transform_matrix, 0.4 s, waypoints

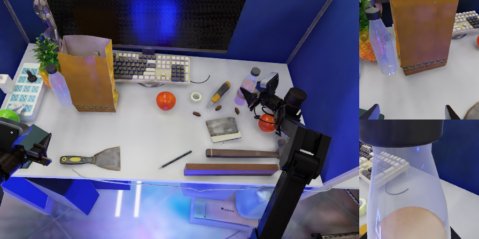R 584 -390 106, 74 66 -11, 67 -75 -1, 55. L 335 296 198, 87 -34 -35, -36 -93 1, 57. Camera 0 -5 846, 50 -12 -86, -7 -99 10
right matrix: 0.085 0.666 0.741 0.584 0.065 -0.746 0.663 -0.390 0.994 -0.009 -0.107 0.106; gripper: 0.055
left matrix: 0.333 -0.359 0.872 0.335 -0.116 -0.933 -0.340 0.296 0.936 0.012 -0.353 0.198; gripper: 0.057

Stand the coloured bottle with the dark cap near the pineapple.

right matrix: 0.085 0.657 0.749 0.573 0.066 -0.754 0.654 -0.364 0.994 -0.007 -0.107 0.151; gripper: 0.013
left matrix: 0.331 -0.353 0.875 0.335 -0.116 -0.936 -0.333 0.296 0.936 0.009 -0.351 0.198; gripper: 0.058
